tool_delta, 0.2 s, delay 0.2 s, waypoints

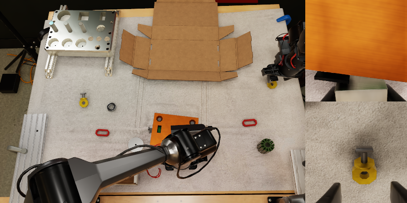R 356 793 392, -1 100 8, 99 0 12, 46. L 30 820 124, -1 100 -1, 100 1 4, 38. Camera 853, -6 93 37, 100 7 0

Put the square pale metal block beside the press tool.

R499500501501501500499 L500500510500502500493
